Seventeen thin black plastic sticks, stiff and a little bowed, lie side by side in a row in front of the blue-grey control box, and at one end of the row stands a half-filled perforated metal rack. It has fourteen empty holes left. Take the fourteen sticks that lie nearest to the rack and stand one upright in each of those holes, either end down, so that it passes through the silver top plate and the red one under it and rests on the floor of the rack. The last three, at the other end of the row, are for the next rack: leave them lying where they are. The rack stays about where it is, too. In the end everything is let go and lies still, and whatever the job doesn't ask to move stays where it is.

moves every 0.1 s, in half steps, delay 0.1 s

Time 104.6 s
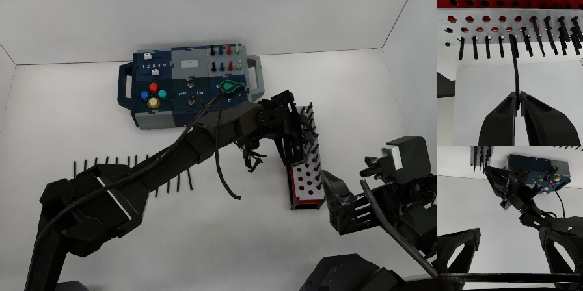C564 R550633308470557576406494468072 L551680345566573516489489599003

L497504497
L497504497
hold
hold
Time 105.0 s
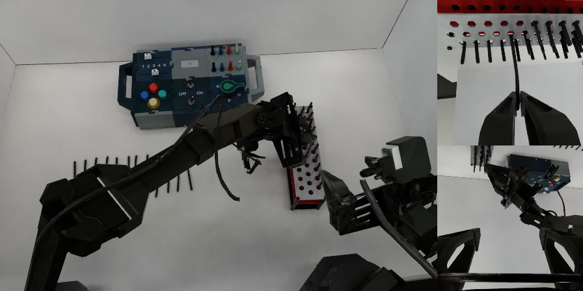C564 R550633308470557576406494468072 L551681345566574515490489599003

L501496501
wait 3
L499502501
L500504503
L499512501
L499516501
L500520500
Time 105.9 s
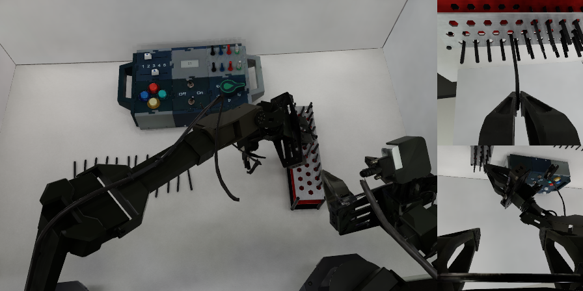C564 R550633308470557576406494468072 L551682345566573516490488599003

L499518499
L497512500
L497508500
L499508499
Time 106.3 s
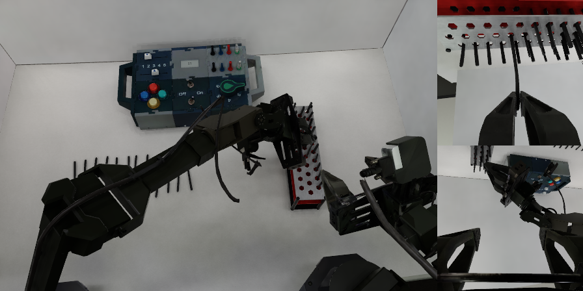C564 R550633308470557576406494468072 L551683345566573515490488599003

L499508499
L499508499
L499504501
hold
hold
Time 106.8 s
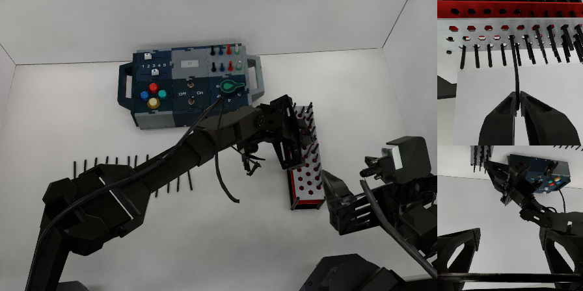C564 R550633308470557576406494468072 L551684345566574515490489599003

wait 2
L500510500
L500520500
L500526500
L499530499
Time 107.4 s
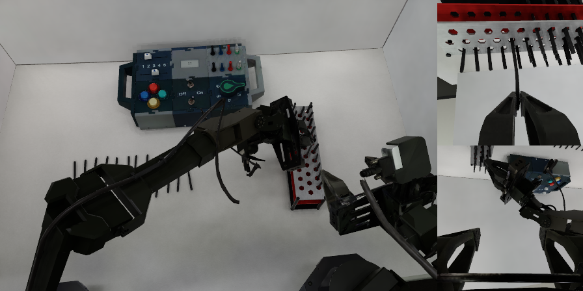C564 R550633308470557576406494468072 L551686345566574515490488599003

L499532499
L500532500
L500536500
L500538500
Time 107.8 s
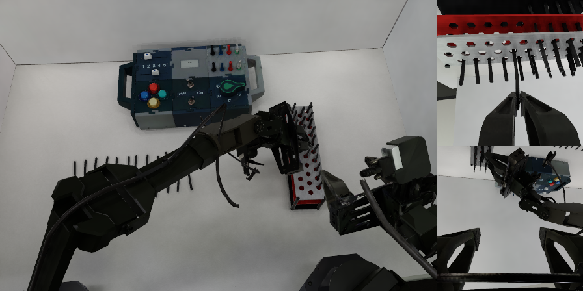C564 R550633308470557576406494468072 L551692345566574515490488599003

L499530499
L500522500
L499522499
L499524499
